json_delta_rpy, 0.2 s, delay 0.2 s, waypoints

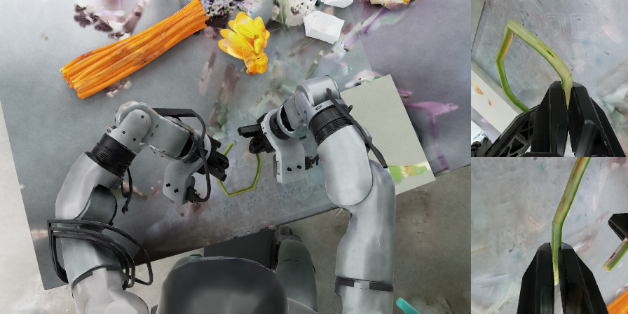R 278 -24 59, -22 40 -89, -24 86 44, 3. L 245 32 66, -11 -45 -89, 46 77 -45, 3. Camera 151 1 871, 13 1 -99, 4 -100 -1

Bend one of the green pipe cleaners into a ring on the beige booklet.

{"right": {"position": {"x": -8.1, "y": 1.7, "z": 2.0}, "rotation": {"roll": 2.5, "pitch": -9.8, "yaw": 15.6}, "grip": 0.00}, "left": {"position": {"x": 5.8, "y": 4.2, "z": -2.0}, "rotation": {"roll": 1.2, "pitch": -0.3, "yaw": -8.7}, "grip": 0.00}}
